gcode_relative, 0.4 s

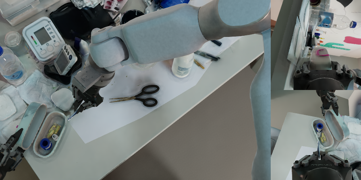R 433 55 110, -8 47 -88, 93 34 10, 8. L 449 220 72, 52 -85 3, 13 12 98, 62. Camera 101 34 1262, 26 -13 -96, -44 -90 0

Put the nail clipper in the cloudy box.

T1 G91 G1 X7.7 Y53.4 Z-22.1 A0.6 B-1.0 C3.1 S0.0
T2 G91 G1 X0.0 Y0.0 Z0.0 A0.0 B0.0 C0.0 S20.5
